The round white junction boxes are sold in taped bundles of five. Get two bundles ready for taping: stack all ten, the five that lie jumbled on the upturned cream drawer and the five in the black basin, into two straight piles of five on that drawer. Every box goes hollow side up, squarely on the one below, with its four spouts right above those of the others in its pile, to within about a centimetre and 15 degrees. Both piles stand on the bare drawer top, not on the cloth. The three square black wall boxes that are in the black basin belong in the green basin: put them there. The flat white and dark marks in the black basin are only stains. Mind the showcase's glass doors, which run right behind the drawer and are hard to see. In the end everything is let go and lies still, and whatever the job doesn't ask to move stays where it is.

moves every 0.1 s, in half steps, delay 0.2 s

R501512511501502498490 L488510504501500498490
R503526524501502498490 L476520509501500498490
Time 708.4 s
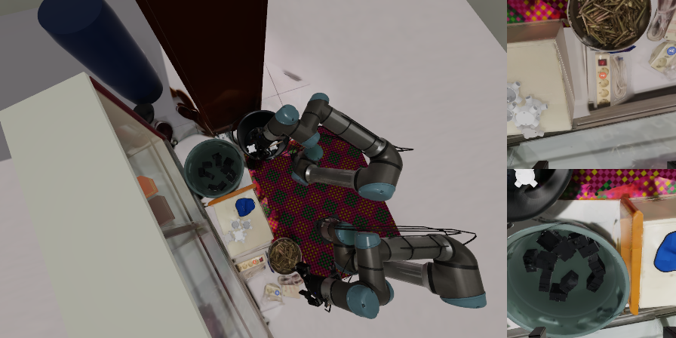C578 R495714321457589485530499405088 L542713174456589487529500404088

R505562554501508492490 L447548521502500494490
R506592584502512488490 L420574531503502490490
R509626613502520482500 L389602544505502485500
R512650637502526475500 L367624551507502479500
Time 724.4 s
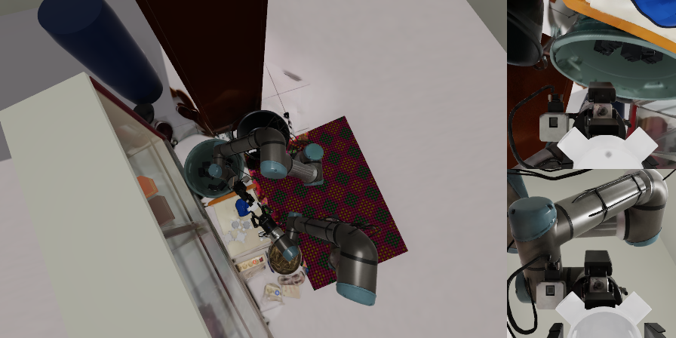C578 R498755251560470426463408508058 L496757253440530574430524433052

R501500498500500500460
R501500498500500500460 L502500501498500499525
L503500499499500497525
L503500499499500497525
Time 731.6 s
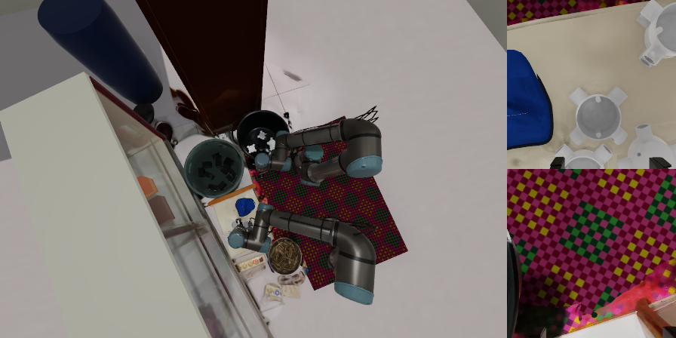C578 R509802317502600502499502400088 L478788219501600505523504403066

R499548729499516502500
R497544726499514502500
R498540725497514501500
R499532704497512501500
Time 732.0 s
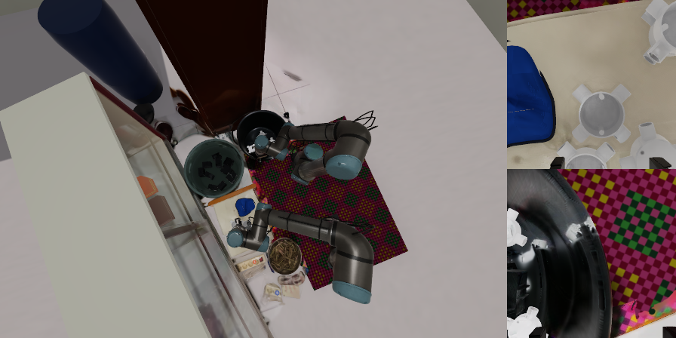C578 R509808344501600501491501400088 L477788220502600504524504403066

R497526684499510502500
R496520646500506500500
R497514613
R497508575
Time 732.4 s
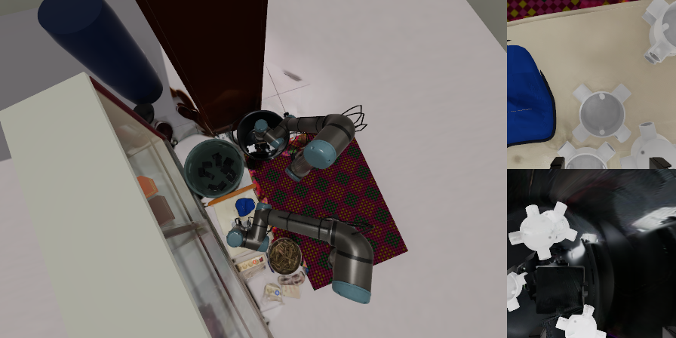C578 R508813369501600500486500401088 L477788220502600504524504403066

R498504546
R498502525
R498500514
R498500508
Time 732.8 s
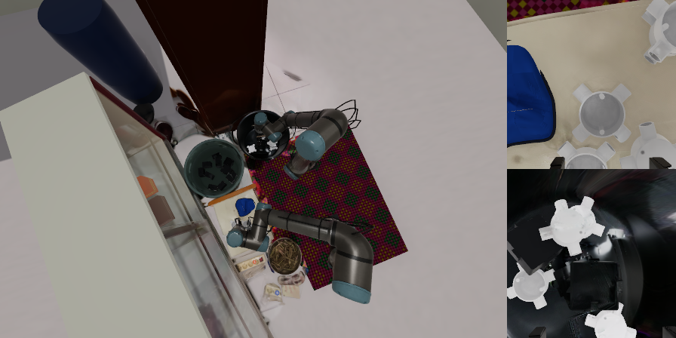C578 R508814379501600500485500401088 L477788220502600504524504403066

R499498504
hold
hold
hold
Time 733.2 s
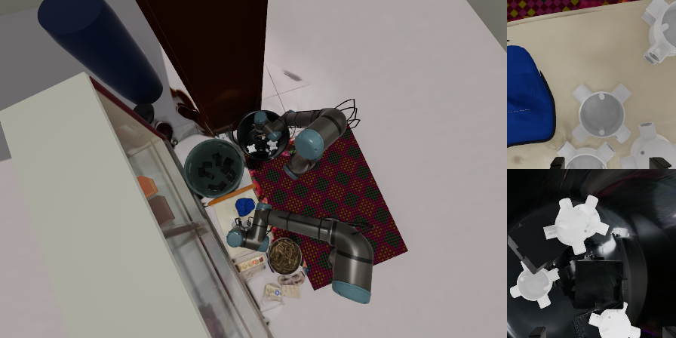C578 R508814381501600500485501401088 L477788220502600504524504403066

hold
R503514497 L510512503499500504500
R508530496 L521522507498500508500
R516572495 L542540512496500518500
R526610492499502502500 L560554517494500525500
R530640491 L556568516494500530500
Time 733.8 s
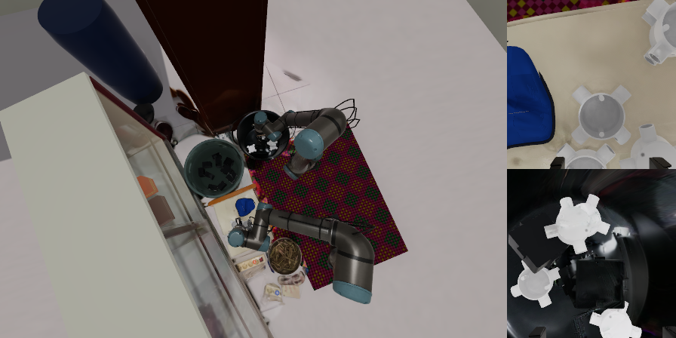C578 R508815381501600501485501401088 L478790220500600504524504403066

R533660490 L548580514494498530500
R526648492 L529582509495498522500
R520634492 L515580507498498514500
R513602494 L503568503498500508500
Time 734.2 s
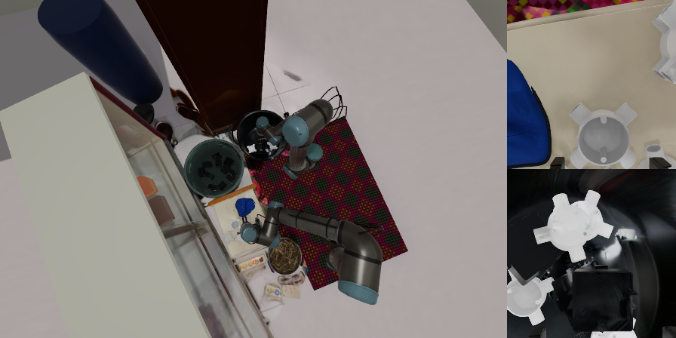C578 R511830380500600501485501401088 L484797222489599502523504403066

R508578494 L499558502
R504558495 L497546501
R503546497 L497540501
R501538496 L497534501
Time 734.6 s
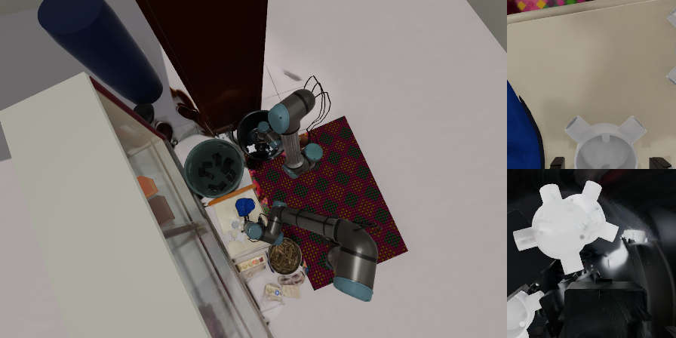C578 R513844380500600501484501401088 L485805222484599501523504403066

R501536498 L498528499
R501530498 L498520499
R501526498 L498514499
R501518498 L500510500501500498460
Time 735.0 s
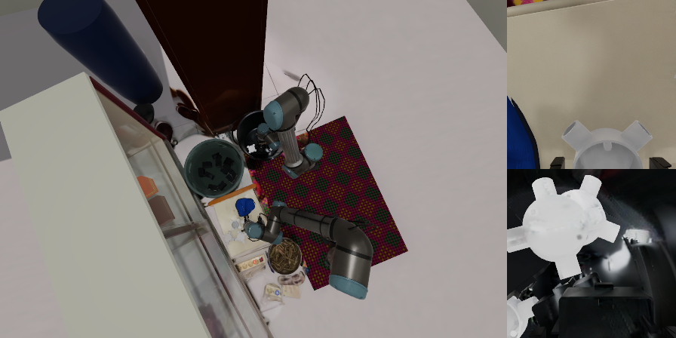C578 R513849379500600501484501401088 L485809222484599500523504403066

R501512498 L500508500501500498460
R501508498500500500460 L500506500501500498460
R501506498500500500460 L500506500
R500506500500500500460 L500504500500500500460
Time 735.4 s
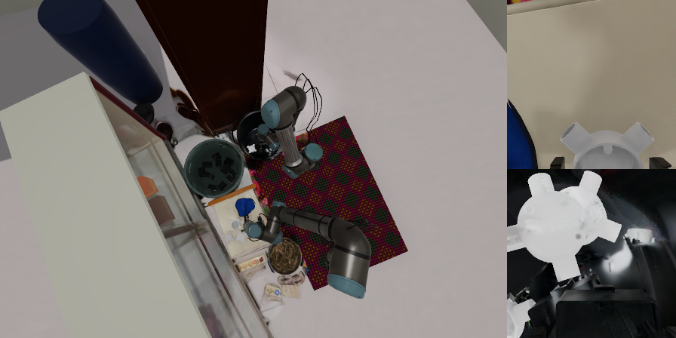C578 R513851379500600501484501401088 L485810222484599500523504403061

L500504500500500500460
R500502500500500500460 L500504500500500500460
R500500500500500500460 L500504500500500500460
R500500500498500499460
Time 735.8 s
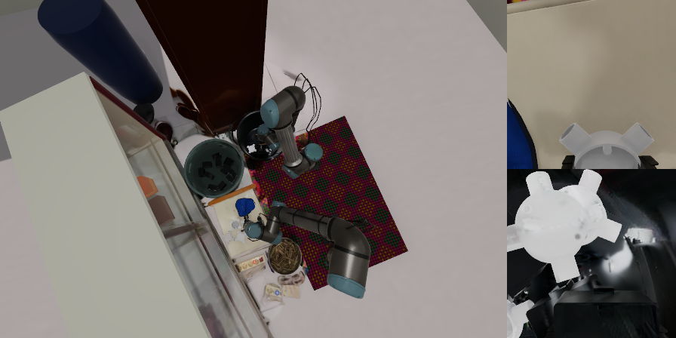C578 R513852379500600501484501401067 L485810222485599501523504403051

R500498500498500499460
hold
hold
hold
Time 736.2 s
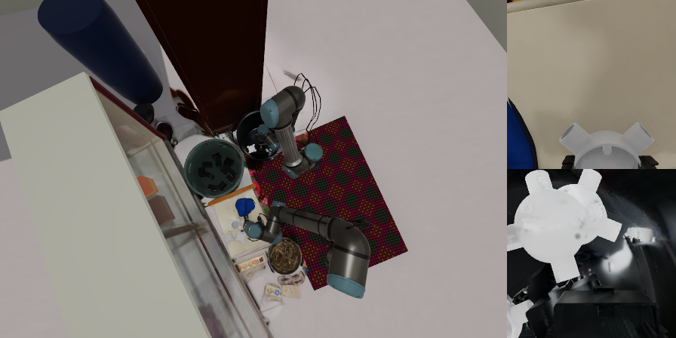C578 R513852379500600500484500401067 L484811222484599501523505403051

hold
hold
R502482501 L504484499
R502466501 L507466498
R497426497 L518424502
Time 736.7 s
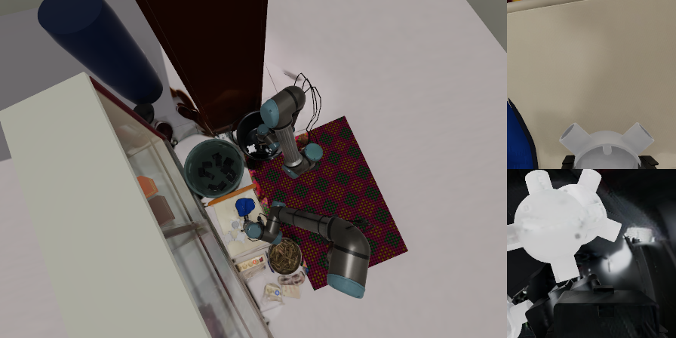C578 R513852379500600500484500401067 L484811222484599501523505403051

R490392492 L527382507500498500490
R463358477500498500490 L548370526500496500490
R438336465 L568370543498494499490
R409324449502496501490 L584418557498492499490
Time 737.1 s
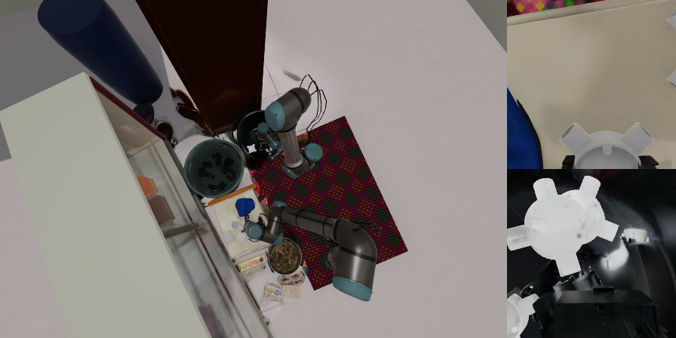C578 R512845379500600500484500401067 L486804223485599501523504403051

R388320438502494501490 L597466565499492497490
R370324428500494500490 L586526560499492497490
R358330420500492500490 L574572551499492497490
R344346411500492500490 L550582535
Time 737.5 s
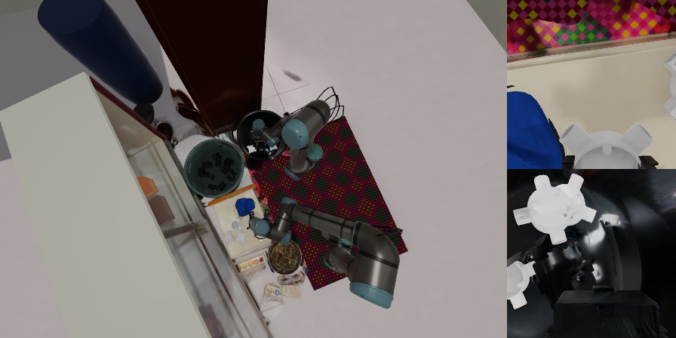C578 R502825374500600500486500401067 L495793229486599500526504404051

R335360406500492500490 L530582523
R322388400500492500490 L517560512
R313410395500492500490 L509538505
R305442390500490500490 L505520504
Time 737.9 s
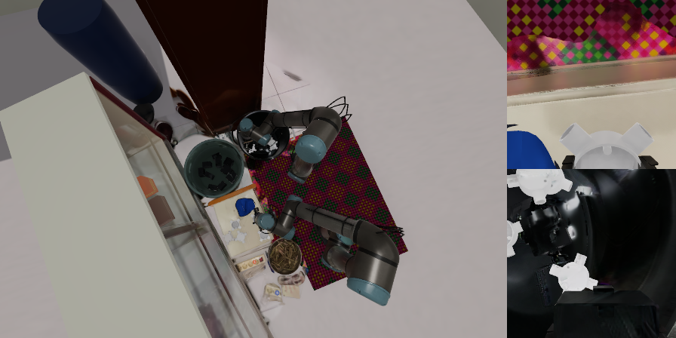C578 R484807365500600500489500401067 L502801234487599499529503404051

R299466386500490500490 L504510501
R298484385500490500490 L502504501
R296496385500492500490
R296498385500492500490
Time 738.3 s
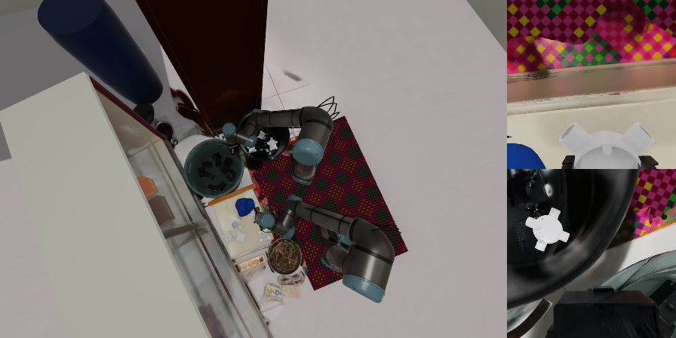C578 R460799352500600500493500400067 L503805234487599499529503404051

R296496385500492500490
R299488388501494498490 L500496500
R301482389501494498490
R322478400 L498496499
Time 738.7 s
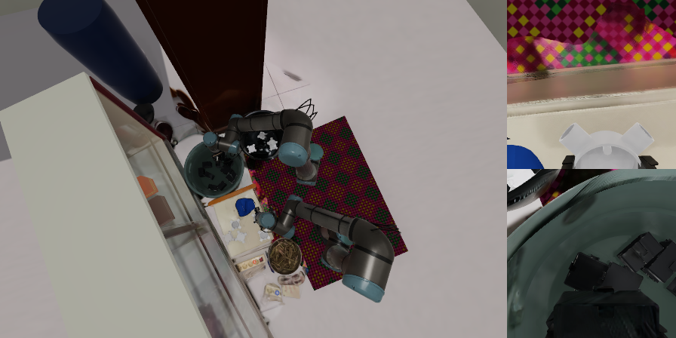C578 R435798339499600500497500400067 L503805234487599499529503404051

R342476410500496500490
R378480430
R406482446
R440488464
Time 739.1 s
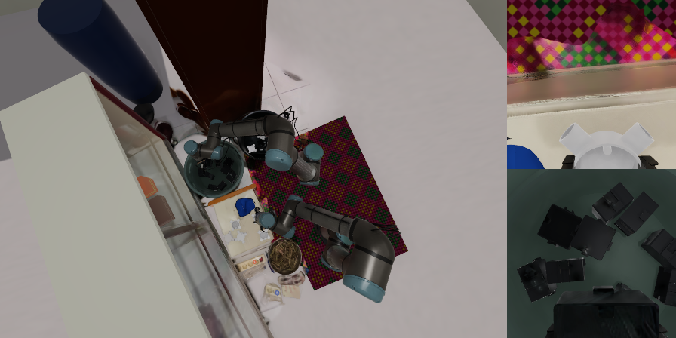C578 R413796327500600500499500400067 L503805234487599499529503404051

R465490478
R483494488
R494494494
R499496497
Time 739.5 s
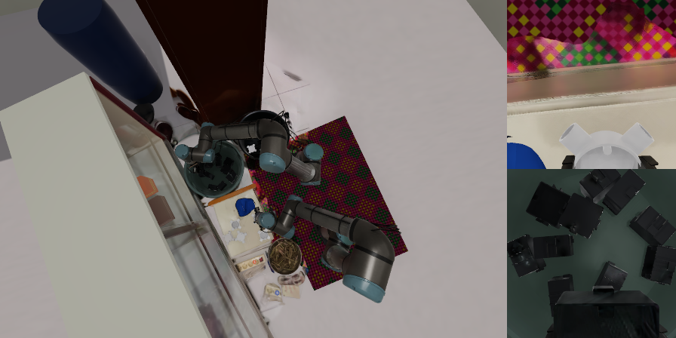C578 R404795322500600500499500400067 L503805234487599499529503404051

R501496498
R501496498
hold
hold
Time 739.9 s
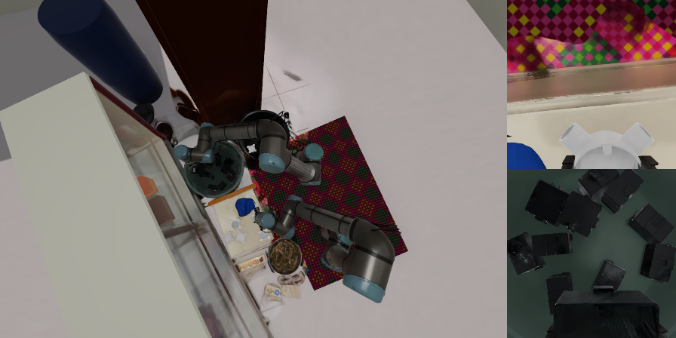C578 R403795321500600500499500400067 L503805234487599499529503404051

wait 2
R511510506 L502512501
R522522511 L504522501499500497490
R552554528 L504524501
R579584543 L501524503
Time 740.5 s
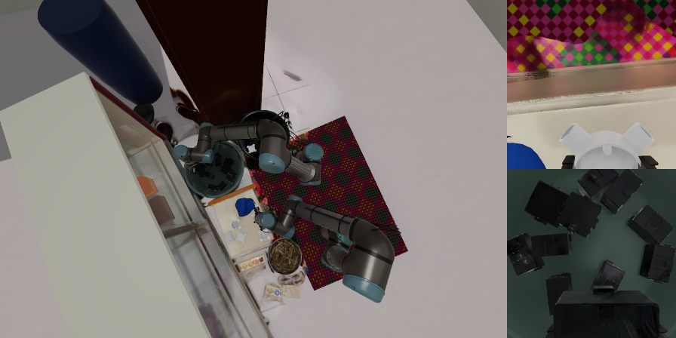C578 R403795321500600500499500400067 L503805234487599499529503404051

R607614558 L501520503501500498525
R629636568499500502490 L499514502501500498525
R644650574 L499510502500500500525
R653658578 L500504500500500500525
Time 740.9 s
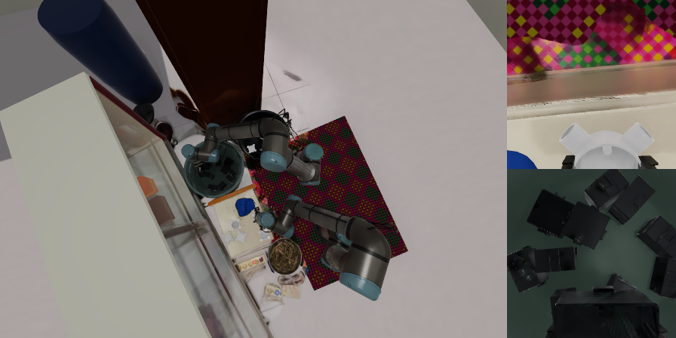C578 R411804326500600500499500400067 L503808234488599499529502404051

R648664574499500504490 L502484501500500500525
R641668571 L504464499500500500510
R608662554 L505424497501486498500
R579658536 L503390497503474499500
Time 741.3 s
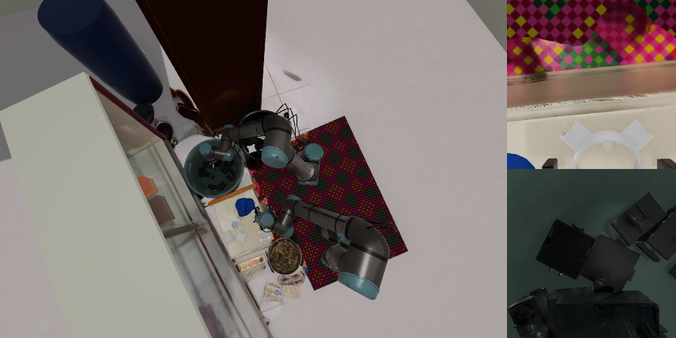C578 R429823335499600500499500400067 L503809235488599499529502404076

R549630522 L480376485506444496500
R528604511 L457372471510418495500
R515574505 L430392458513396492500
R510552503 L412412448514380490500
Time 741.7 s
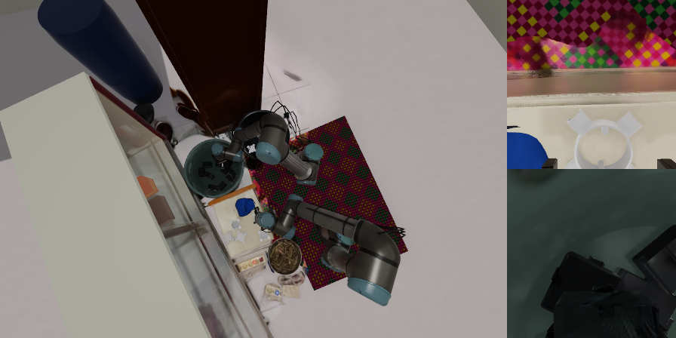C578 R439841340498600499499499400067 L503798234489599498539503408076

R506536502500500500514 L399438442514372488500
R506524502500500500514 L392462437514366488500
R504516501500500500514 L386484436514366488500
R504510501500500500514 L381500432514366488500
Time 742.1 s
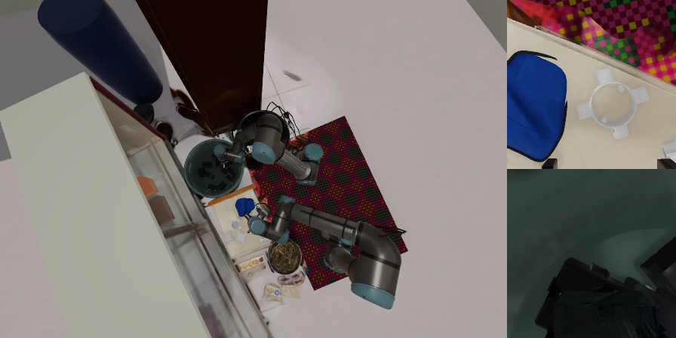C578 R440847340497600499499499400067 L493787228493600500577505436076

R504490501500500500514 L385512433514378490500
R504470501 L386520436512388489500
R506424502498498499500 L404522446509414492500
R506380502 L421520453508434494500
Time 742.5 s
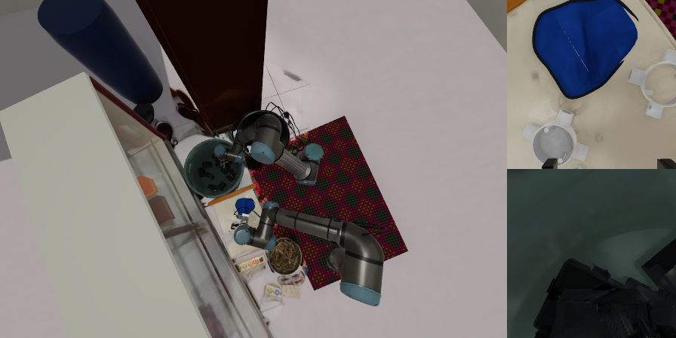C578 R440848340497600500499499400080 L480786221497600504599503487076

R521338513496494499507 L445514467505458497500
R535310522496490499507 L466508481503476499500
R568308543494486498507 L480504489503486499500
R597314563494482498507 L489502494501494498500
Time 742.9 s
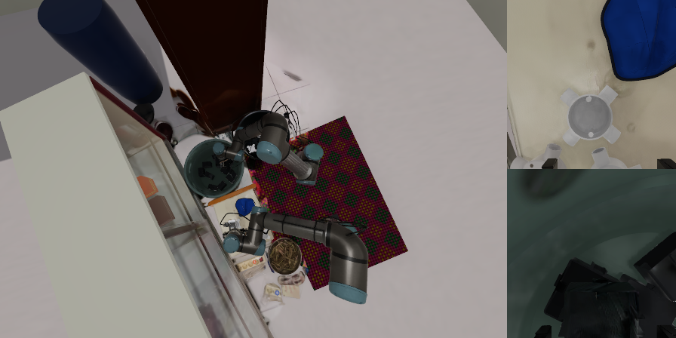C578 R441836341497600499500499400081 L470789215499600506599500517076

R633350588492480498500 L495500496
R659382605492478498500
R678434617490478497500
R689474623490478497500
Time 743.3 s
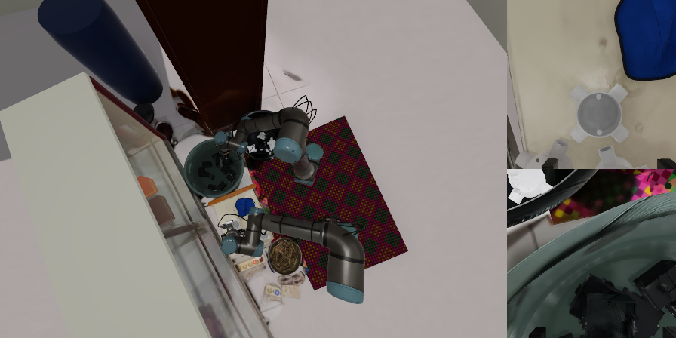C578 R451813348498600496507496400088 L468789214499600507598500521076

R694514627490478497500
R694540627490478497500
R691560624492478498500
R687572622492480499500
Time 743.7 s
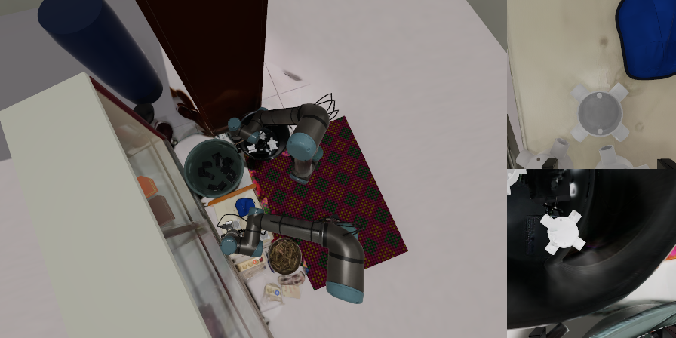C578 R473808363500600492516492402088 L468789214499600507598499521076

R669572608494484500500
R651568598494486500500
R619554575496490499500
R593542558496492499500
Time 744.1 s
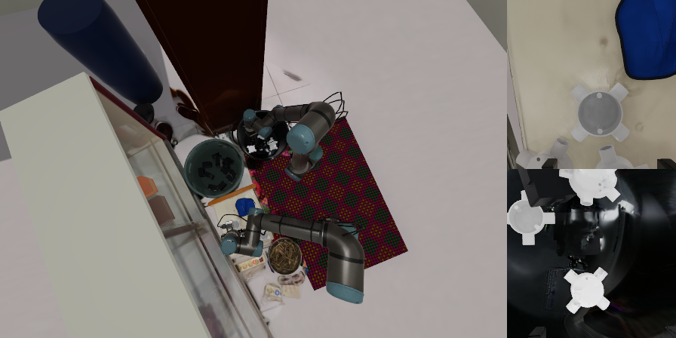C578 R494816378502599489524489404088 L468789214499600507598499521076

R562530535
R537520521
R522512511
R511508504
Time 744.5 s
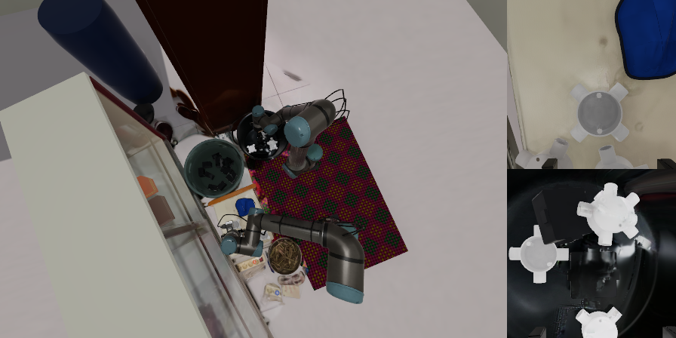C578 R506821386502599488528488405088 L468789214499600507598499521076

R506504502
R504504499
hold
hold
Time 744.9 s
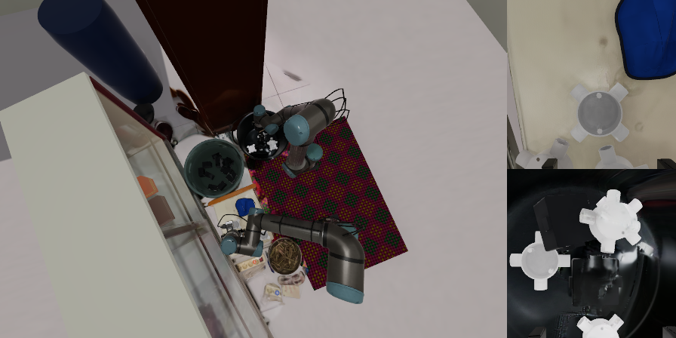C578 R508822387502599487528487405088 L468789214499600507598499521076

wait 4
R501516498502500501500 L497512510
R501532496504500501500 L494524517
R503576490509502505500 L488548536499498497500
R505614485515502507500 L485572552
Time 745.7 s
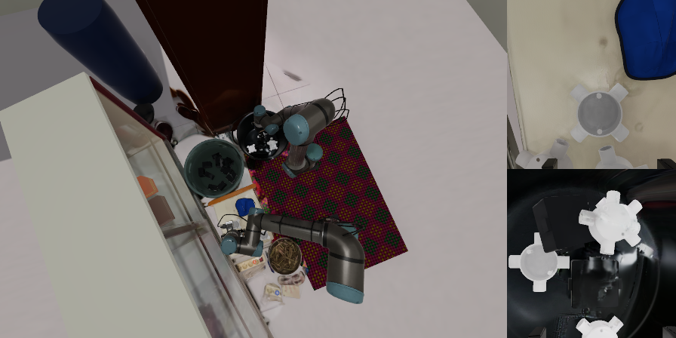C578 R508823387502599487528487405088 L468789214499600507598499521076

R506642481518502508500 L485590552497496495500
R506658481520502511500 L489602547497496495500
R504644482516502507500 L493598534
R502626486511502506500 L497590522
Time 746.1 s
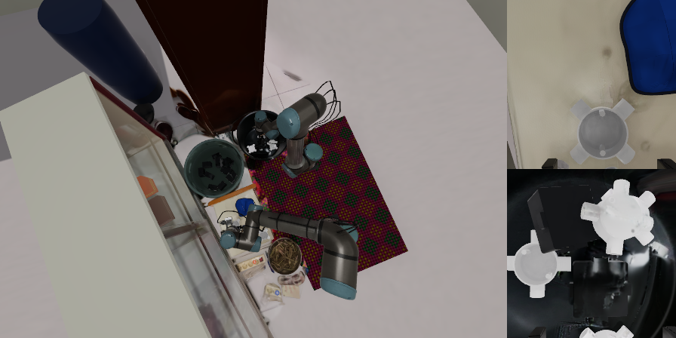C578 R509835386500600492528493404088 L466796219500600506598499522076

R501596490507500504500 L500574513
R500572494 L502558507
R499554496 L501548503
R499542497 L501540503
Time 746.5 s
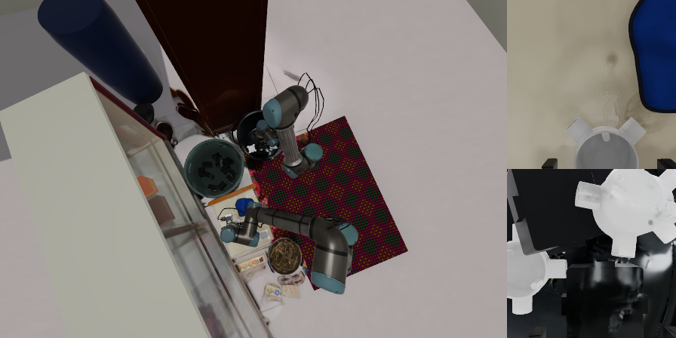C578 R509851384497600498527499404088 L465806223501600506597498523076

R498536499 L502534501
R497534501 L502528501
R497530501 L502520501
R497526501 L502514501
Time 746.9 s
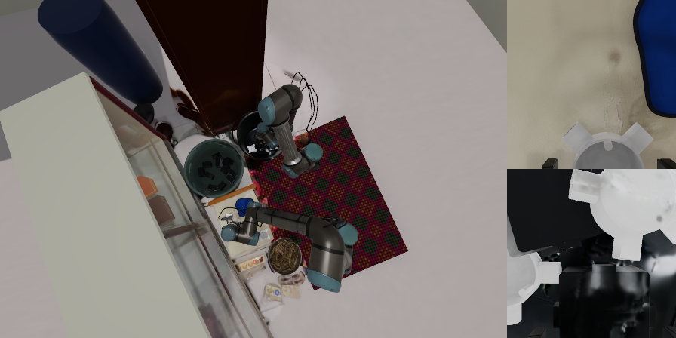C578 R509857383497600498527499404088 L465811223501600506597498523076

R497518501 L502512501500500500460
R497512501 L502510501500500500460
R497506501500500500460 L502508501500500500460
R497504501500500500460 L500506500
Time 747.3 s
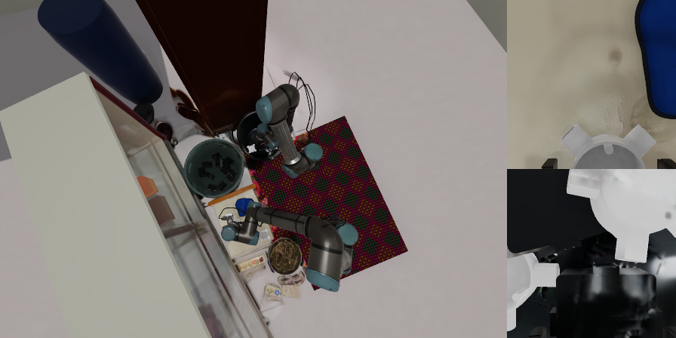C578 R509860383497600499528499404088 L465813223501600506597498523076

R497504501500500500460 L500502500500500500460
L500500500500500500460
R497502501500500500460 L501498498500500500460
R497500501500500500460 L501498498498500499460
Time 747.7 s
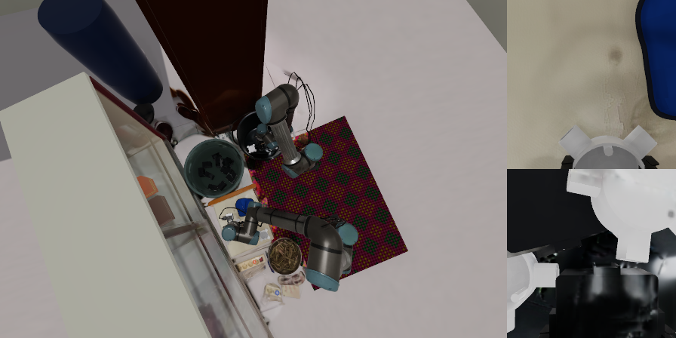C578 R509860383497600498528499404071 L465813223501600506597498523052

R497500501500500500460
R500500500500500500460
hold
hold
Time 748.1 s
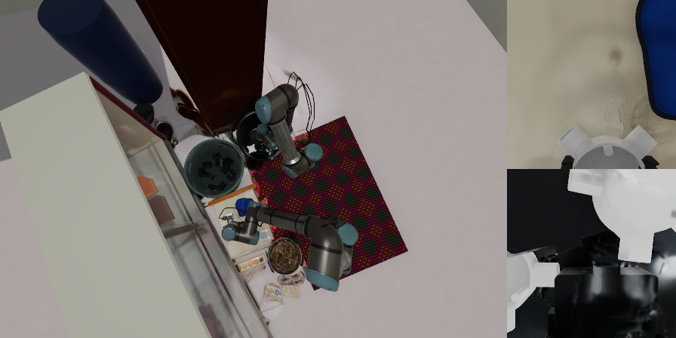C578 R509861384497600499528499404067 L465814223501600506597498523052

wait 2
R500482500 L501480498
R500464500 L501462498
R496416499 L505420497
R495374496500502500490 L507382498
R479334487500504500490 L546358509502498501490
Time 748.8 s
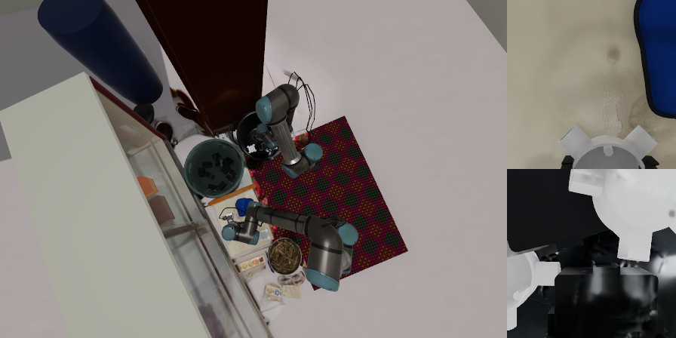C578 R509859384497600498528499404067 L466813223502600505597497523052

R464304476500508500490 L582346519504496501490
R439292461501510498490 L632364535504492501490
R420288449501510498490 L672388548504490501490
R395296434501512498490 L687438553504490501490
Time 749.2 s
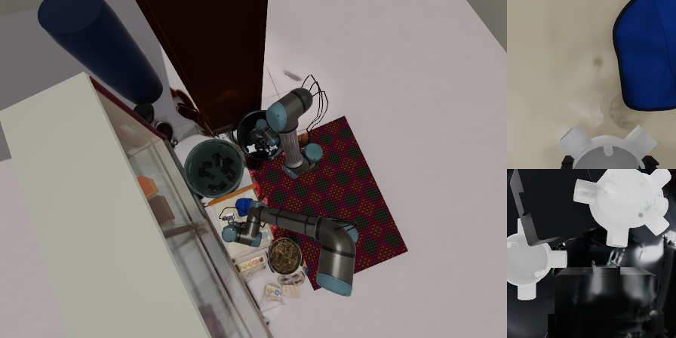C578 R506841383497600498526499403067 L470798224501600505597497524052

R378306422501512498490 L691484554504490501490
R357326409501514498490 L654534544503492503490
R343346400501514498490 L619570535503494503490
R325382390501516498490 L577578523
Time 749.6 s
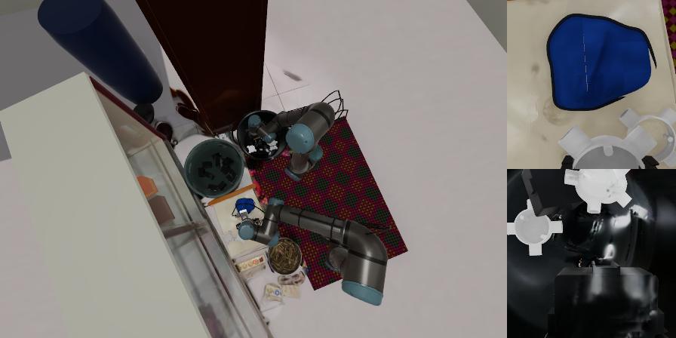C578 R495817376498600499522499402067 L491789230501600507596497528052

R313412384503516499490 L544576514
R302450378503516499490 L522552509
R297480375501516498490 L511534506
R293498373501516498490 L505518504
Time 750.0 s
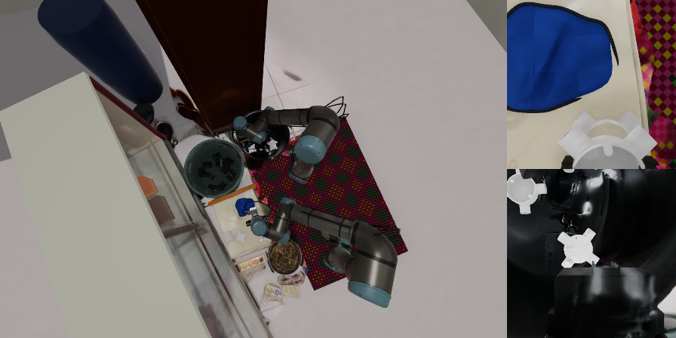C578 R474802364499600499515499401067 L502798233499600508595498530052

R291508373501516498490 L502508501
R292504371501514498490
R292498371501514498490
R293488373501512498490
